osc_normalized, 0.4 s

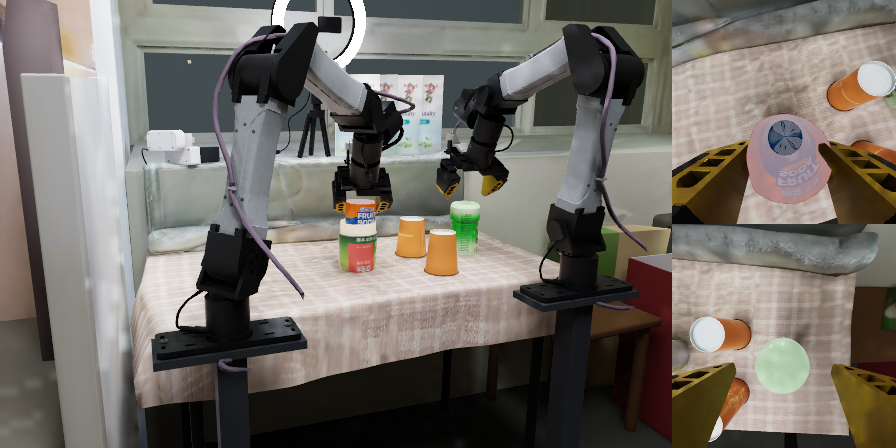R 333 -286 146, 43 1 -90, 1 -100 0, 94. L 312 -17 131, 54 -14 -83, -25 -97 -1, 63. Camera -745 411 353, 92 -33 -22, -33 -94 0

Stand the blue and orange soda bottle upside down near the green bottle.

[-0.007, 0.000, 0.072, 0.003, -0.004, 0.001, -0.99, -0.002, 0.001, 0.034, 0.001, 0.003, 0.003, -0.29]
